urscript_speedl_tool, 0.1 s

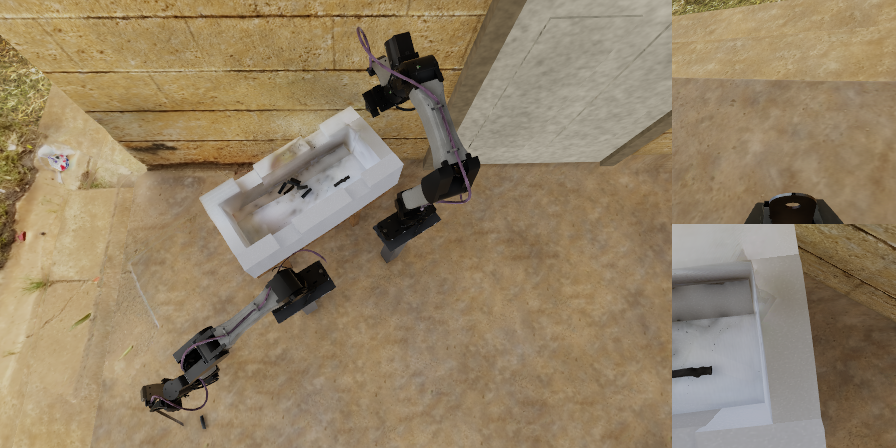R 131 836 654, -22 89 39, 87 -1 50, 87. L -613 1333 -194, -81 31 -51, -40 35 85, 11. Camera 1585, 0 95 32, 100 0 0

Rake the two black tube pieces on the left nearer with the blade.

speedl(in_tool([0.000, 0.000, 0.000, 0.00, 0.00, 0.00]), a=5) # right
rq_move(6) # right
speedl(in_tool([-0.035, -0.001, 0.016, 0.03, 0.12, 0.09]), a=5) # left
rq_move(255) # left
